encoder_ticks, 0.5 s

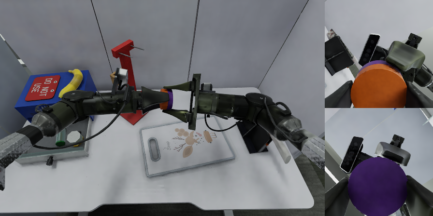R joints 17 89 -62 95 62 16, 307 -15 343, 19 98 -8, -61 6 -79, 56. L joints -18 89 -65 -94 61 49, 308 -3 341, 17 -98 -11, -46 -18 87, 56. Camera -11 -10 699, 63 2 -78, 1 -100 -2
2244,3057,1338,3130,2758,2230,56,1843,3056,1308,977,2744,2609,56

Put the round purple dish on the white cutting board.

2242,3057,1331,3124,2751,2232,15,1842,3053,1307,973,2738,2608,15
